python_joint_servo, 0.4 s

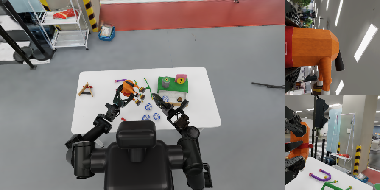R joints 20 -17 -11 -132 -116 35 -26, 427 -105 283, 77 62 -14, -4 -17 -98, 52. L joints -21 32 -54 -79 36 -48 -2, 523 50 265, 71 -58 40, -63 -78 0, 72. Camera -96 -15 1280, 47 -2 -88, -3 -100 0
right.servo_j([0.346, -0.295, -0.186, -2.308, -2.032, 0.616, -0.457])
right.gripper.move(0.052)
left.servo_j([-0.369, 0.565, -0.949, -1.372, 0.621, -0.838, -0.033])
left.gripper.move(0.072)

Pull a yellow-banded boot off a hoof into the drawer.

right.servo_j([0.394, -0.278, -0.099, -2.347, -1.997, 0.514, -0.355])
left.gripper.move(0.031)
